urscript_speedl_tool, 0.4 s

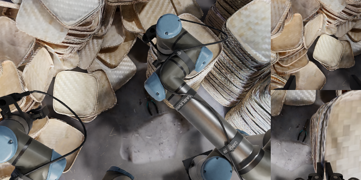R 126 1001 425, 8 99 7, 74 -11 66, 9. L -358 865 183, -18 88 45, 94 1 35, 87. Camera 1541, 0 96 29, 100 0 0

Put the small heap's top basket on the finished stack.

speedl(in_tool([0.001, -0.003, 0.020, 0.00, 0.00, 0.00]), a=5) # right
rq_move(254) # right
speedl(in_tool([0.000, 0.000, 0.000, 0.00, 0.00, 0.00]), a=5) # left
rq_move(1) # left
